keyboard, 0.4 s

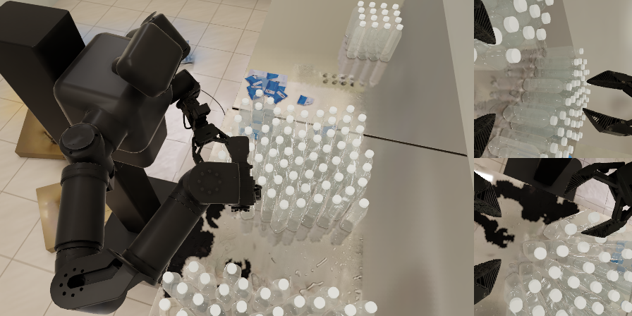R 5 821 408, -1 93 37, 100 0 2, 57. L -42 909 546, 48 35 -80, -86 -2 -51, 86. Camera 1148, 0 84 55, 100 0 0

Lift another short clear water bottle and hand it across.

L> a6 f1 s55 e15 x1
